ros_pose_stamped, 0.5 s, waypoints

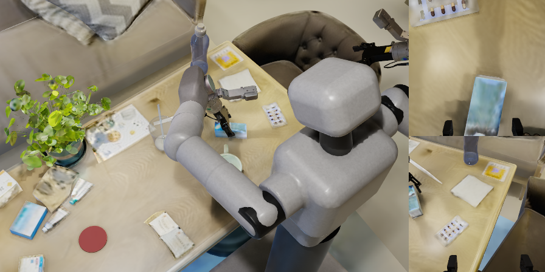R 260 -433 317, 76 31 -57, 39 -92 1, 70. L 443 -85 59, -17 -38 -91, -86 51 -5, 69. Camera -311 648 1521, 44 -36 -83, -64 -77 0
right_pose: {position: {x: 0.2602, y: -0.4327, z: 0.3167}, orientation: {x: -0.868, y: -0.178, z: -0.456, w: 0.087}}
right_gripper: {position: 0.0700}
left_pose: {position: {x: 0.4426, y: -0.0849, z: 0.0586}, orientation: {x: 0.478, y: -0.852, z: 0.125, w: 0.173}}
left_gripper: {position: 0.0687}

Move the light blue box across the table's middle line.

left_pose: {position: {x: 0.4418, y: -0.0871, z: 0.0339}, orientation: {x: 0.477, y: -0.853, z: 0.125, w: 0.171}}
left_gripper: {position: 0.0700}
